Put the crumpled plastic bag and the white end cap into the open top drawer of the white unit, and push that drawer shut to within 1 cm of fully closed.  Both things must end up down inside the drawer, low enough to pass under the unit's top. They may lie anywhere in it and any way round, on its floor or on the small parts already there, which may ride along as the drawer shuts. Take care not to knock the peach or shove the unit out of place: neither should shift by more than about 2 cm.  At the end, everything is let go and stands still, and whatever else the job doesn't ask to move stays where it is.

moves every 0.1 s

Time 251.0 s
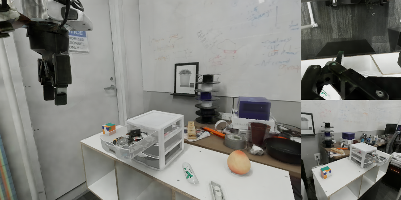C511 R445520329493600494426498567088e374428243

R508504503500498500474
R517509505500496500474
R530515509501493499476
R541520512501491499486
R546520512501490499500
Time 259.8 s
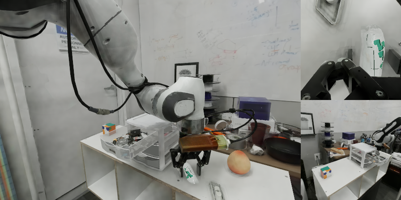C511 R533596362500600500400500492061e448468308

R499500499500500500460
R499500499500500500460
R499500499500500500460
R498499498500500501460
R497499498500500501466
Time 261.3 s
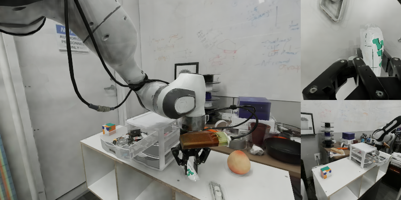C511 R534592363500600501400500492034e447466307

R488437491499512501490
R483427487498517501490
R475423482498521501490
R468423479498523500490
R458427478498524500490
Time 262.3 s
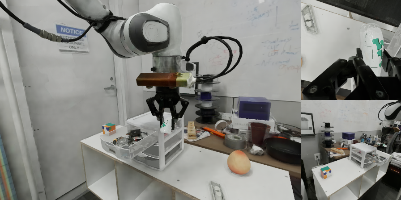C511 R512547360498600503407497536034e423437293

R442485492496518499490
R460492492496513499490
R464498496497513498490
R468502499497513497490
R468504502498513497490
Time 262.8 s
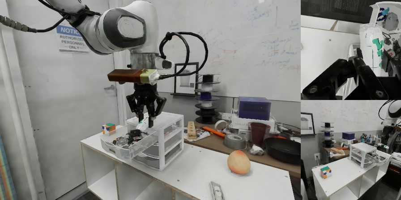C511 R495546360496600502414496550034e415431288

R475503502498511496490
R479503503498510496490
R483502502498509496490
R485502502499508496490
R488502502499507496490
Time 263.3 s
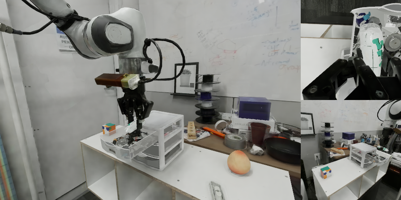C511 R486548363496600501418496558034e412430287

R490501501499506496490
R494499500498505496490
R495499500498505496490
R495499500499505496490
R495500501499505496490
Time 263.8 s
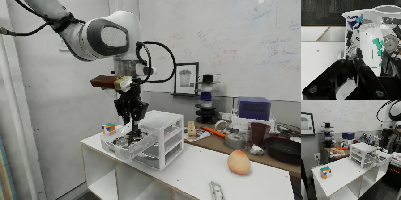C511 R483550364497600501421496561034e411430287

R494500501499505496490
R496499500499505496490
R498498499499504496490
R501497498499503497490
R502497498499503497490
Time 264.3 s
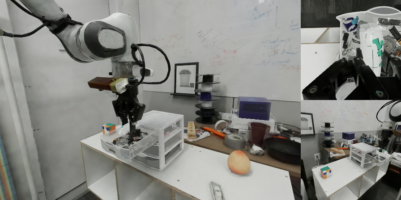C511 R481551365497600501422496562034e410430286

R502496498499502497490
R502497498499502497490
R502497498499502497490
R501498499499502498490
hold
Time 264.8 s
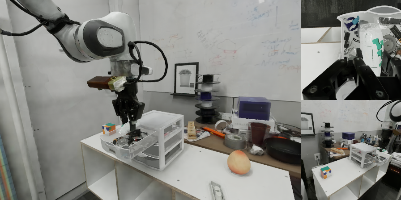C511 R481550364499600501423499564034e410429286

hold
R502500499
R502501499
hold
hold
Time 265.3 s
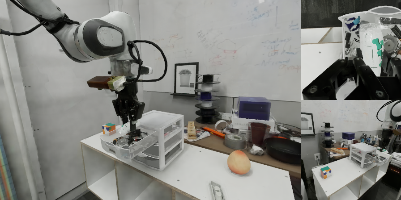C511 R482550364500600500424499565034e410429286

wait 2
R500509502
R500516503
R500524503
R501527503
R501526503
R501518503
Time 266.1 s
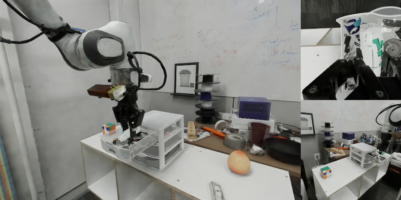C511 R481556364500600500423500564034e411430288

R501515504
R501512504
R501512504
R500511504
R500511504
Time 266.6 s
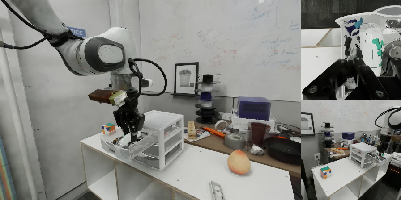C511 R482560364500600500423501564034e412431290

R500512504
R500512504
R499510504
R499508504
R499506504501500501514
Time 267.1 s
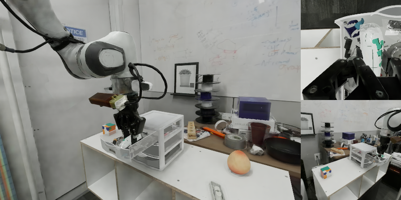C511 R482562364501600499423501564034e413432292

R499504504501500501511
R499504504501500501511
R499503503501501501506
R499503503
R499501503
